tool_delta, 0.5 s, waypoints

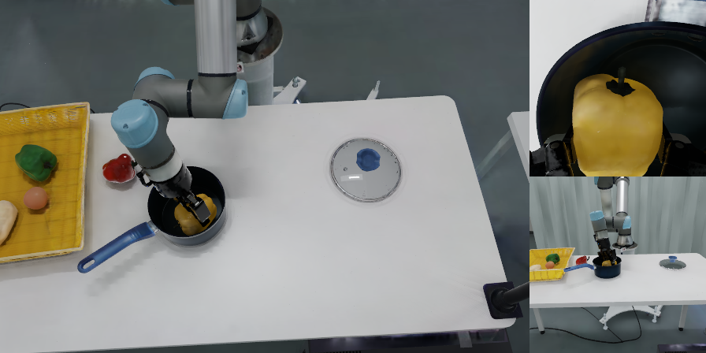R -173 940 370, 23 95 -21, -68 31 66, 65. Camera 992, -2 90 44, 100 2 0

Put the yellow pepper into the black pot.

R500500522500500500515
